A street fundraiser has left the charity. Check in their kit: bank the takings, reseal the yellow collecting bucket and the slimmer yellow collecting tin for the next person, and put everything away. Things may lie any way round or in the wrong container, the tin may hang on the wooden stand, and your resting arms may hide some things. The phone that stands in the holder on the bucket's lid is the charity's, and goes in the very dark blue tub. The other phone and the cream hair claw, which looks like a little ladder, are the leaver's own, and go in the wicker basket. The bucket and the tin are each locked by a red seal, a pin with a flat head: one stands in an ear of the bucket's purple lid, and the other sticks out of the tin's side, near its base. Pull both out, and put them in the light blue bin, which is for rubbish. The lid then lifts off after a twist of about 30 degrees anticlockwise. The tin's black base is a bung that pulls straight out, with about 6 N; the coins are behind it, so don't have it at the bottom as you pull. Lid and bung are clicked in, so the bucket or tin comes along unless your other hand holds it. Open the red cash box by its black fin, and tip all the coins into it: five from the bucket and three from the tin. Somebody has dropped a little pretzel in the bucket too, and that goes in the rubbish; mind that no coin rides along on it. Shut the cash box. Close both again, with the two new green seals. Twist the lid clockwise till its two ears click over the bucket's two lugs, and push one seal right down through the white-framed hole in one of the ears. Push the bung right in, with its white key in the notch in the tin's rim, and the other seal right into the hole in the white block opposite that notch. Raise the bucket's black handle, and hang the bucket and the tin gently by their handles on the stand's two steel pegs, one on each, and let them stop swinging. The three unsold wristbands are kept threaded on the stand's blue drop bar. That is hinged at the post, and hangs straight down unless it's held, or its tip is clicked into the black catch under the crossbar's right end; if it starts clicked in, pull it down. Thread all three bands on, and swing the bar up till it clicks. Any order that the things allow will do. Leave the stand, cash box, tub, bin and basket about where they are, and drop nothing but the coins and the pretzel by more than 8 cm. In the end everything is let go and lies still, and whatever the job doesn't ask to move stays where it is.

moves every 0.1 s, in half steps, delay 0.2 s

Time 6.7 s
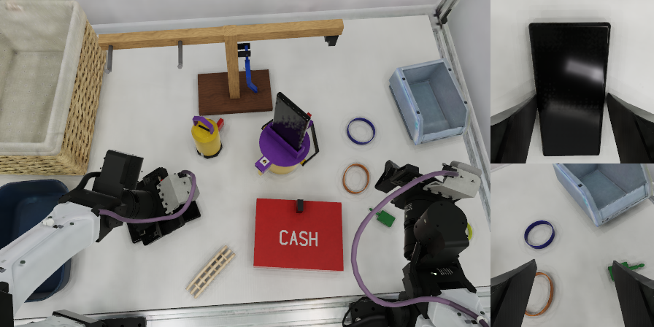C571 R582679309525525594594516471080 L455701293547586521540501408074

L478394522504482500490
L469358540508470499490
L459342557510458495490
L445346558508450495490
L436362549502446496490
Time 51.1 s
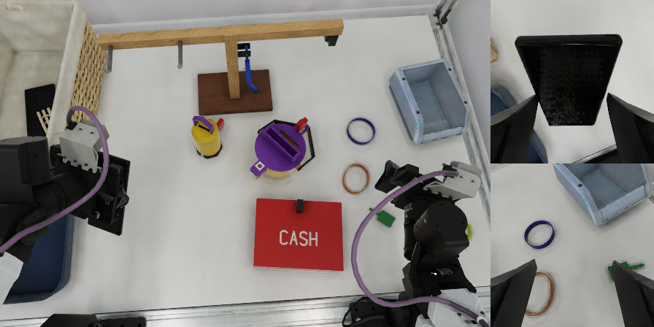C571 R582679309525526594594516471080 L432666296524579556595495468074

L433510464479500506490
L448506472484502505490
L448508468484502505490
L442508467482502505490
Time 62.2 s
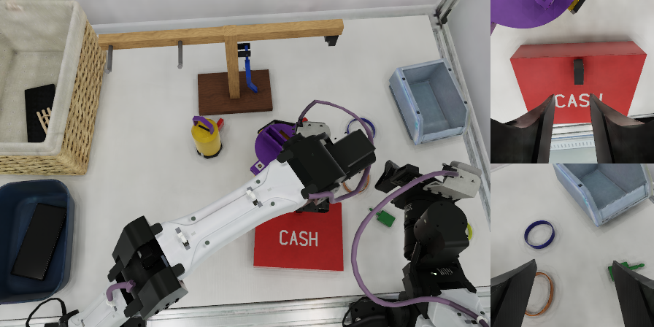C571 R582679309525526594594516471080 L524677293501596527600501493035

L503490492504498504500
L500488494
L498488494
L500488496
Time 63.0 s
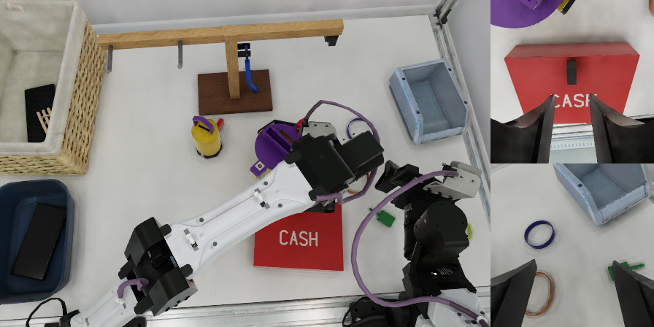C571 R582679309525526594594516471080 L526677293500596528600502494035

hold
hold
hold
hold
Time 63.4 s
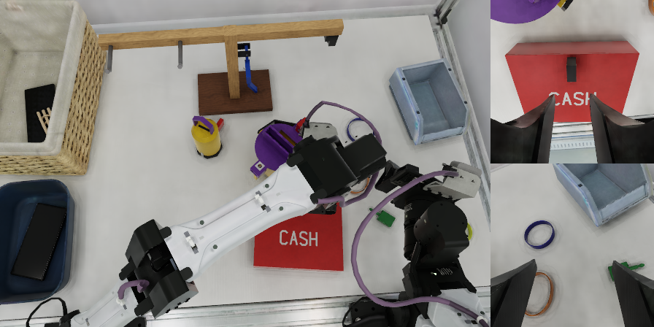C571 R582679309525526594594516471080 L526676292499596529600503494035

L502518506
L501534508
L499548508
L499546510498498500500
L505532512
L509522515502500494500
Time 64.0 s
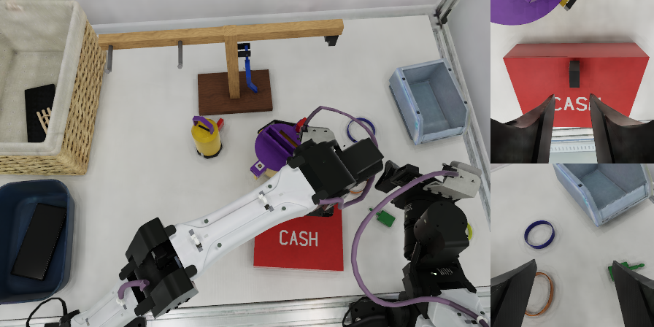C571 R582679309525526594594516471080 L525681292496596527600506494035

L505526514
L501528514
L501524514
L499526514
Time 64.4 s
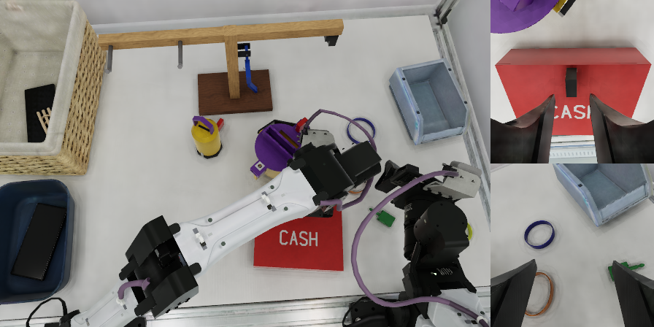C571 R582679309525526594594516471080 L526684292497596528600505494035

L497530514
L493530513
L495524514
L493520513
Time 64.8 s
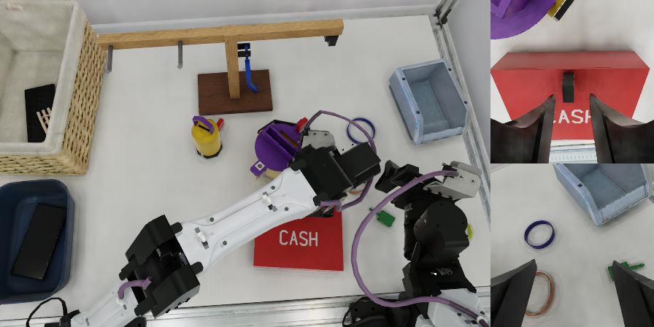C571 R582679309525526594594516471080 L527686293498596528600504494035

L493516511
L493516511
L491518511
L491516509
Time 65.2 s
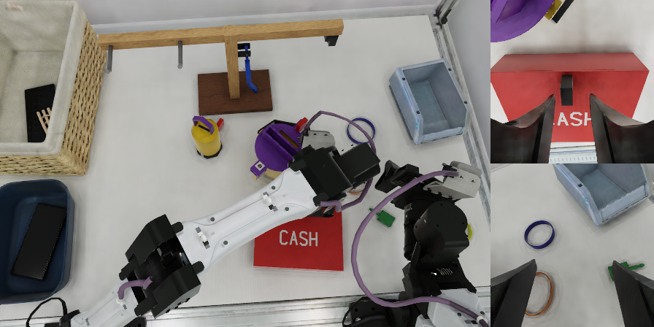C571 R582679309525526594594516471080 L527686293499596529600503494035

L494512505
L500506502
L504500498
L504500496
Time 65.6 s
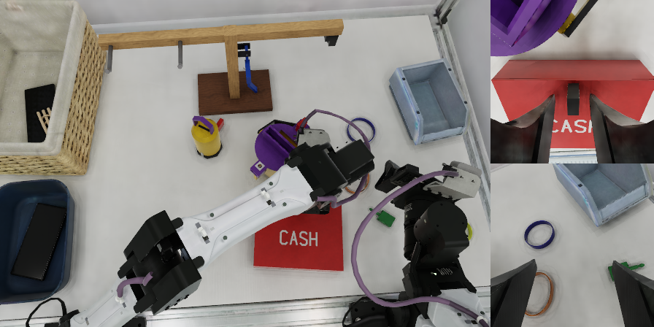C571 R582679309525526594594516471080 L525688295498596528600504495035

L502500496
L502498496
L504496496
L502496496
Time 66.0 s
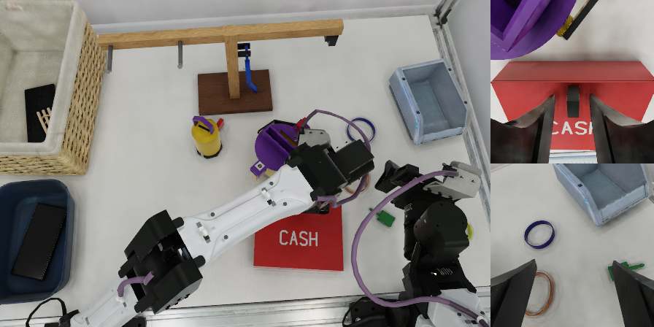C571 R582679309525526594594516471080 L525689295498596528600504495035

L502496496
L502496496
L502496496
L502496498
L502496498
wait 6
L502498500500498498474
L502498500500498498474
L502498500500500498482
hold
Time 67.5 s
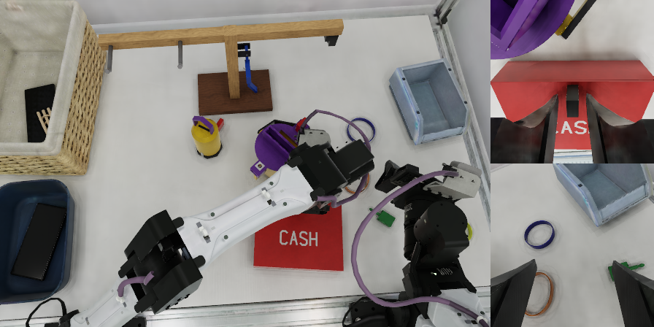C571 R582679309525526594594516471080 L526689295498596528600503495020

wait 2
L496468494512500501505
L495438486524500500500
L494410475534498499500
L493386463542500497500
L492378445540500497500
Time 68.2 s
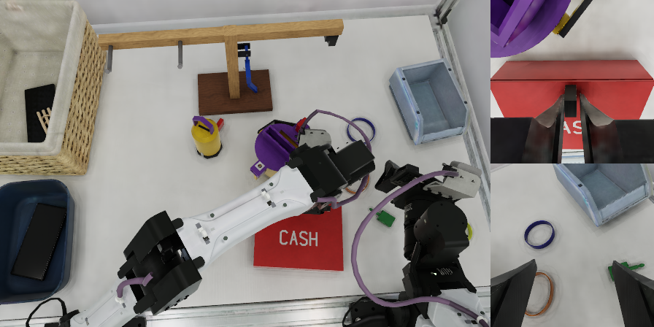C571 R582679309525526594594516471080 L526687295498595531600503495013

L491382433534502497500
L490398421530502496500
L489412415526502498500
L485428409524500498500
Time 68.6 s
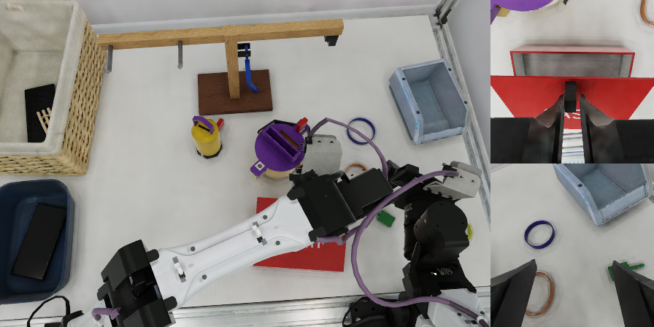C571 R582679309525526594594516471080 L526673288499587548600504496013

L488436403522500498500
L486456425516500499500
L488466421514502497500
L487474417516500497500
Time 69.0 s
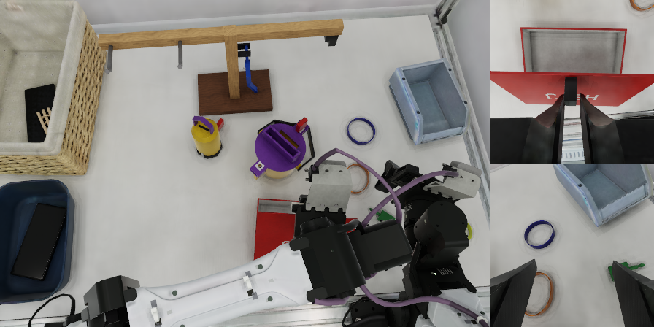C571 R582679309525526594594516471080 L525663276499581559600504497013

L488478429512502497500
L489486415512502497500
L487496409514502497500
L488498427512502499500
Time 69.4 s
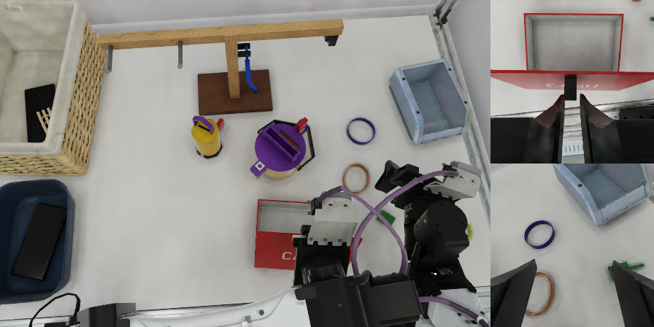C571 R582679309525526594594516471080 L525661267500575566600503497013

L486506421510502499500
L488514429510500499500
L485518435510500499500
L486516445506500500500
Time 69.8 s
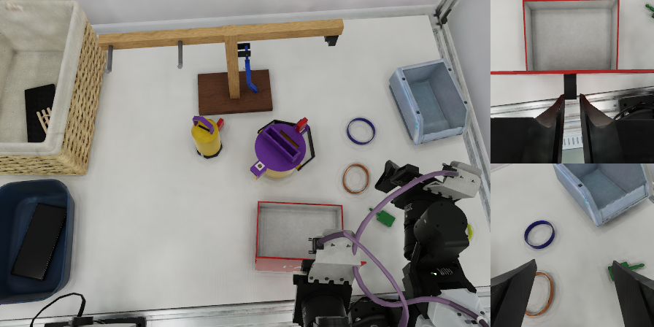C571 R582679309525526594594516471080 L525660257501569572600502497013

L487520457506500502500
L484520473508498503500
L482524480510496505500
L500500500500500500500
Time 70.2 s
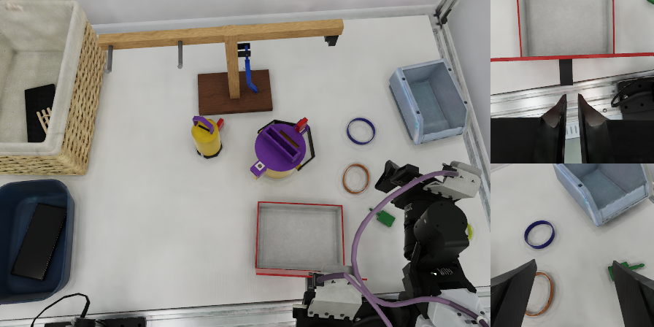C571 R582679309525526594594516471080 L526662247504568573600500494008

L500500500
L500498506
L500500504
L498500506
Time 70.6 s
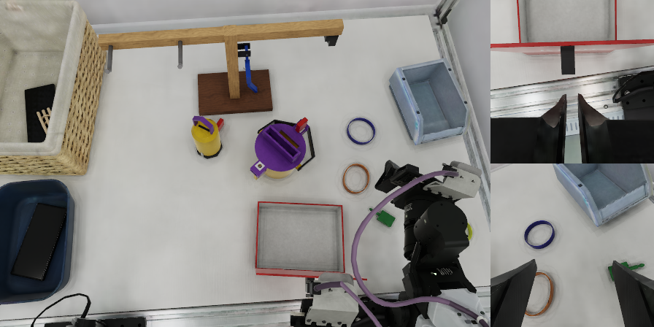C571 R582679309525526594594516471080 L525663245504568573600499495008

L498500506
L498500506
L496498506
L496498506
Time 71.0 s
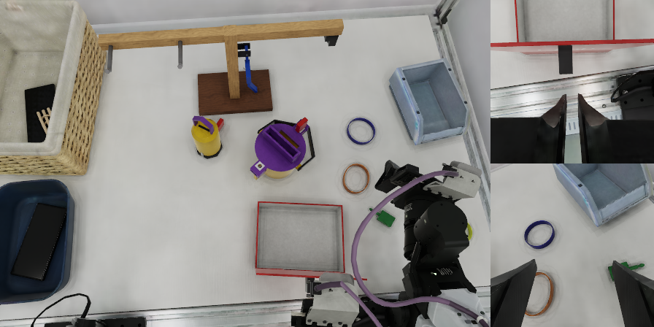C571 R582679309525526594594516471080 L526663245505568573600499494008

L496500506
L496500506
L496498506
L498494506
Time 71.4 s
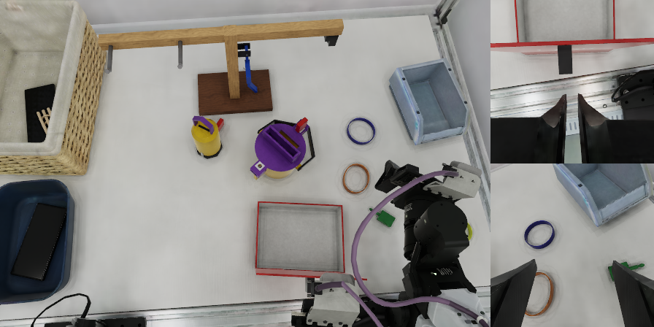C571 R582679309525526594594516471080 L525664245505568573600500494008

L500494504
L500492502
L500494502
L500494502
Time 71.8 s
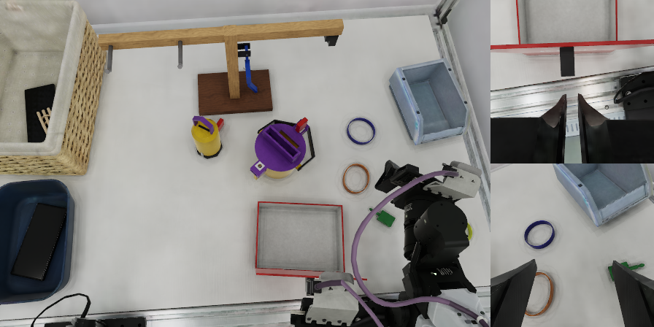C571 R582679309525526594594516471080 L525664246504568573600500494008

hold
hold
hold
hold
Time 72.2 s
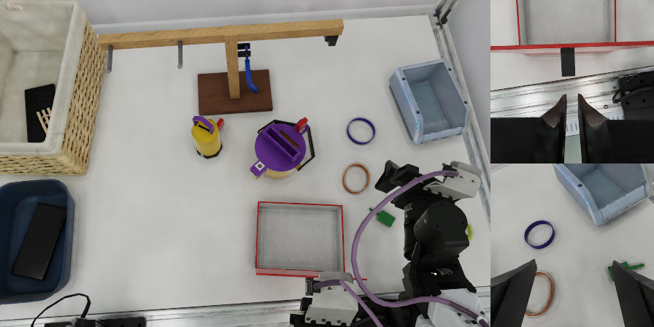C571 R582679309525526594594516471080 L525663246505568573600499494008

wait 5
L500500500502498500526
L500500500502498500526
L500500500500498500520
hold
hold
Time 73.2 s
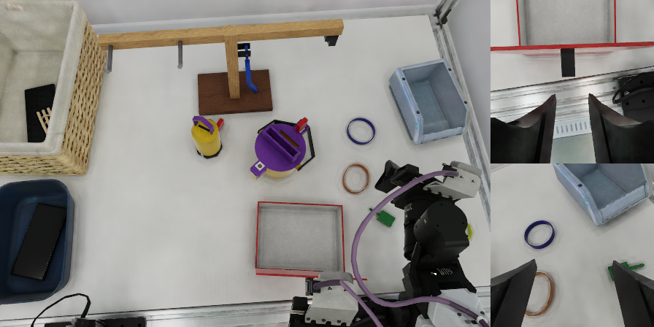C571 R582679309525526594594516471080 L525663246505568573600499494033

hold
hold
L504508528490498501500
L505516557482500503500
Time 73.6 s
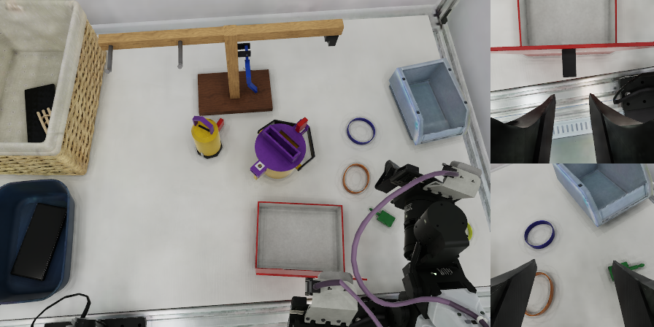C571 R582679309525526594594516471080 L525663246504568573600500494034

L508524581472500502500
L509524561472504502500
L512526549468508501500
L515528543466512501500
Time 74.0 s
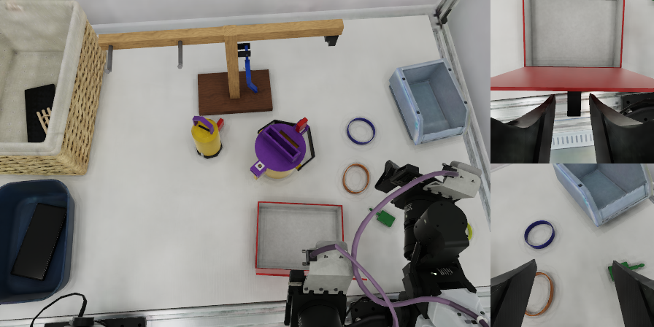C571 R582679309525526594594516471080 L524664257500571570600501500034

L516530555462512499500
L516526551468510497500
L521528558468510497500
L523532558468512499500
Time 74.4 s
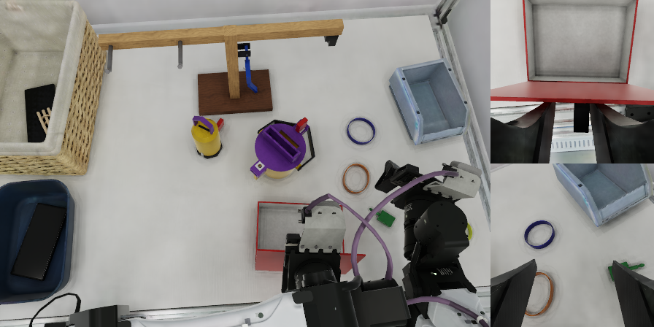C571 R582679309525526594594516471080 L523667266498580560600503500034

L525538566466512501500
L518538556470510504500
L515538543472510504500
L514534527472512504500
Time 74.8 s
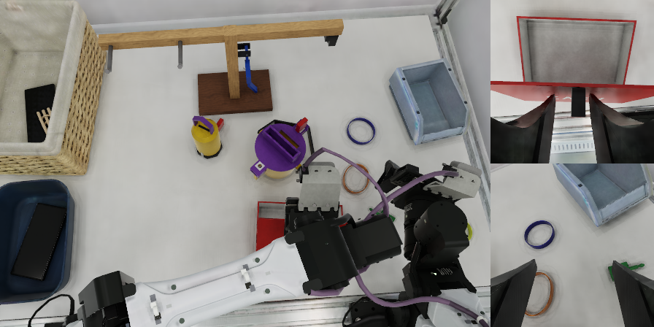C571 R582679309525526594594516471080 L524669278498587549600501501034

L515530519472514502500
L513530519476512502500
L509530517478510502500
L509528509480510500500
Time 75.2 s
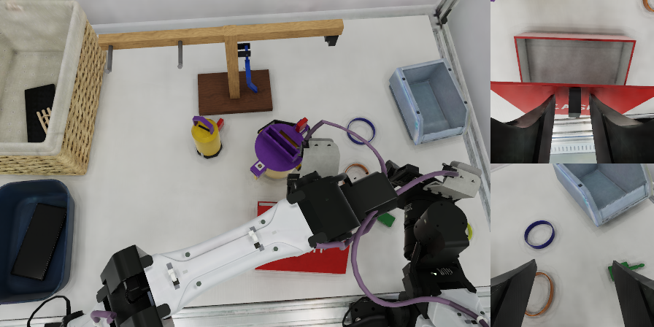C571 R582679309525526594594517471080 L525671286498591541600502500034

L510526505482510501500
L510524503482508501500
L512524505484508501500
L511526507484508501500
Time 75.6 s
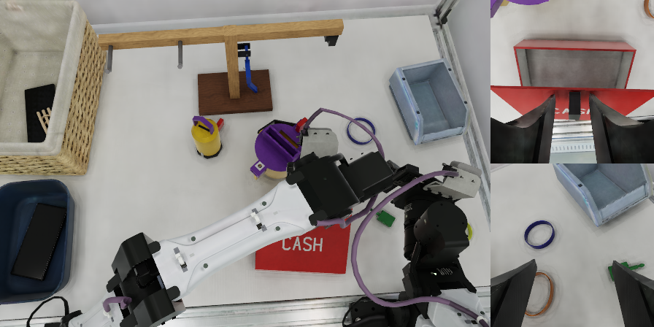C571 R582679309525526594594517471080 L525672289498593537600503499034

L508526503484508501500
L508524497486508499500
L509522493488508499500
L509520489490508499500
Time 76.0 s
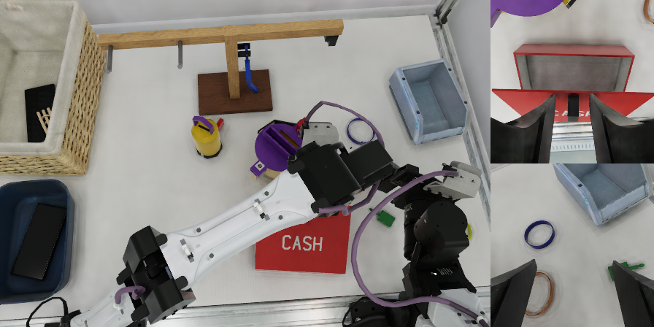C571 R582679309525526594594517471080 L526673292497594534600503499034

L511520489490506499500
L511520489490506497500
L511518491490506497500
L509514493494504498500
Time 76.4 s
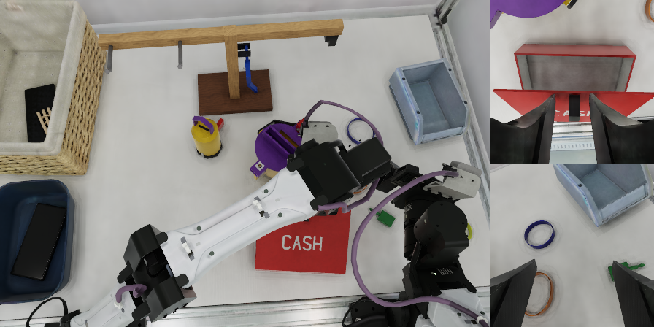C571 R582679309525526594594517471080 L525673292497594533600504498034

L504512496
L502508500
L500508502
L500506502
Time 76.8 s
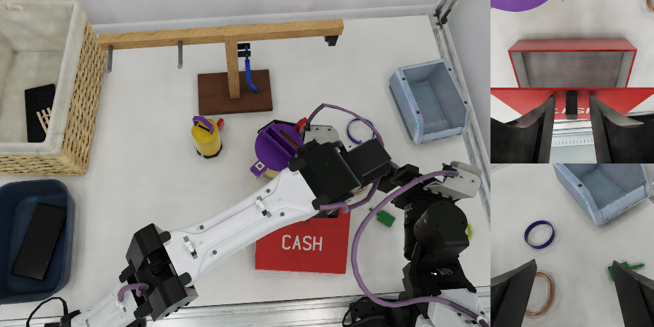C571 R582679309525526594594517471080 L526675290499596529600503496034

L500504502
hold
L500498504
hold
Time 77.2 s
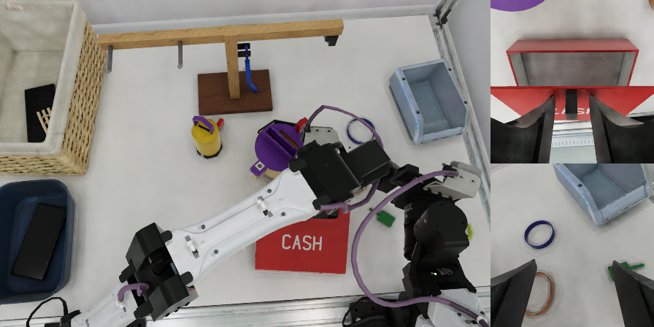C571 R582679309525526594594517471080 L526676290498596529600503495034

hold
L498496502
L498496502
L500496502
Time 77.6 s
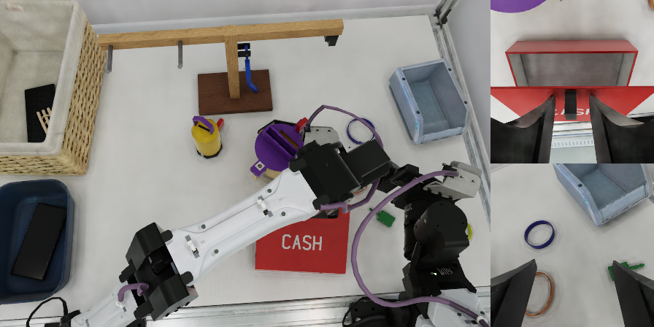C571 R582679309525526594594517471080 L526676291498596529600503496034

L498496502
L500496502
L498496502
L500496502
L500496500
L500496500
L500516506
L501534512
L501546516
L503542516
L507524515
L509518511
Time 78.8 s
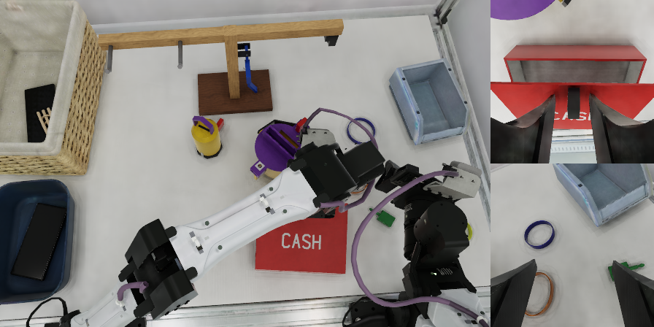C571 R582679309525526594594517471080 L526681292497596528600504497034

L507516509
L505522508
L502524506
L504516506
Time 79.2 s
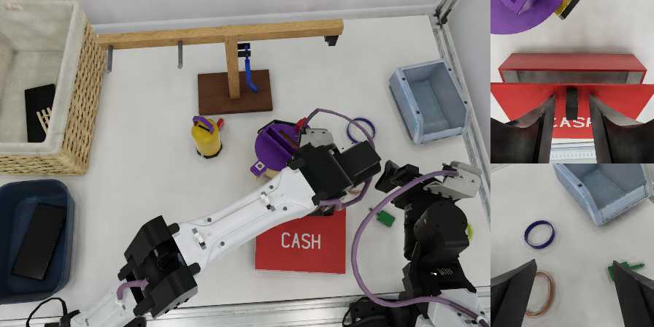C571 R582679309525526594594517471080 L526684293498596529600503497034

L504518506
L504518506
L502520504
L500520502
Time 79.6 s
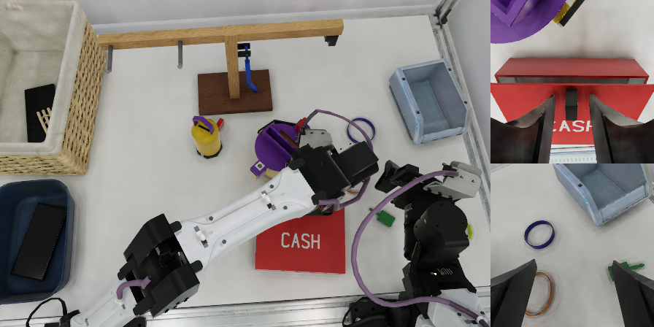C571 R582679309525526594594517471080 L527686294498596529600502497034

L500516502
L500512500
L498512500
L498512500
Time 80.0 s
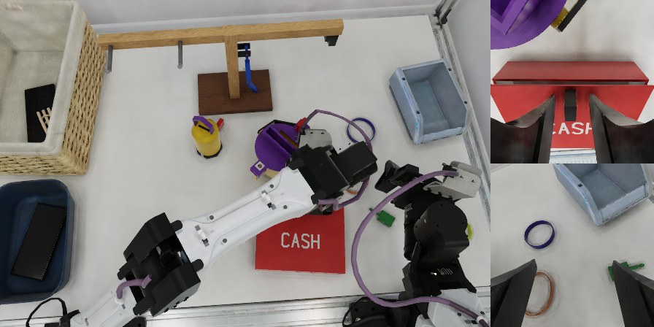C571 R582679309525526594594517471080 L527687294499596529600502497034

L498512500
L498508498
L498506498
L498506498
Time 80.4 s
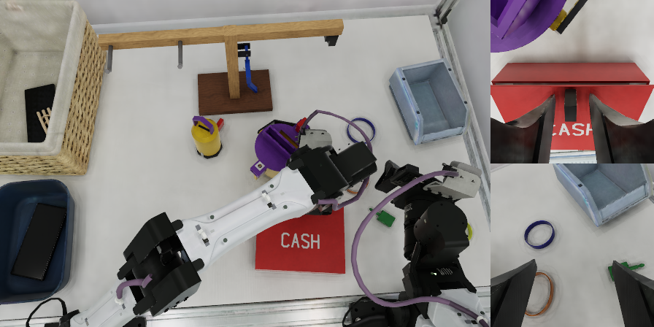C571 R582679309525526594594517471080 L527688294499596530600502496034

hold
hold
L500502500498498502475
L500502500498498502475
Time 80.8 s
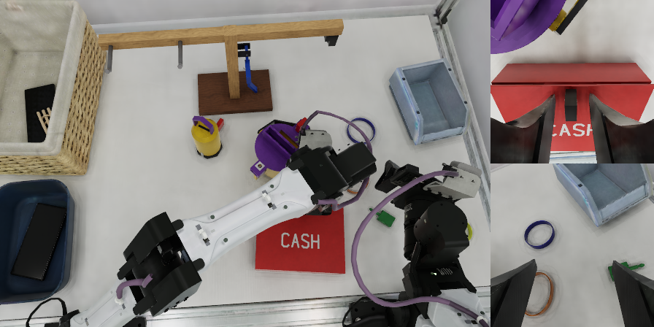C571 R582679309525526594594517471080 L527688294499596529600502496034

L500502500498498502481
L502494500
L502494500
L502494502
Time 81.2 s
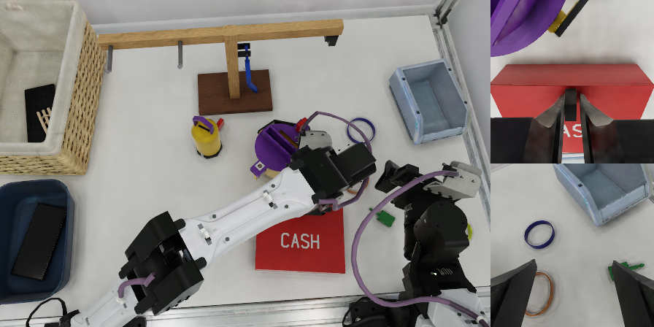C571 R582679309525526594594517471080 L527689294499596529600503496013

L501464492512500499505
L499434484524500498500
L498408470534500499500
L495384461542500497500
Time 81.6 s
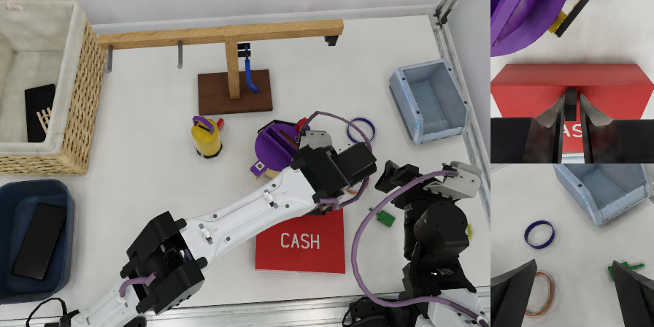C571 R582679309525526594594517471080 L527689294498596529600503496013

L493370443540500497500
L492368425535502495500
L491378409529504494500
L490390397525504494500
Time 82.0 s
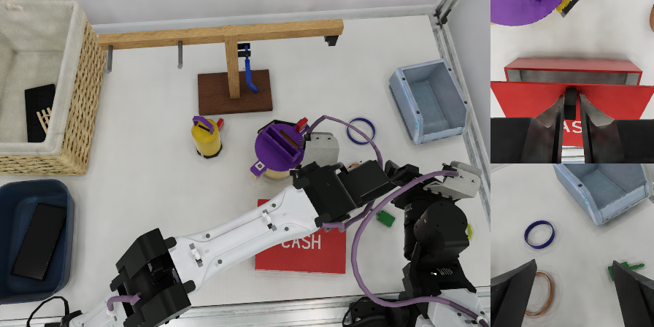C571 R582679309525526594594517471080 L527679292496589546600506499013

L491408387521504494500
L490422381519504493500
L490442403511504493500
L488456399509504493500
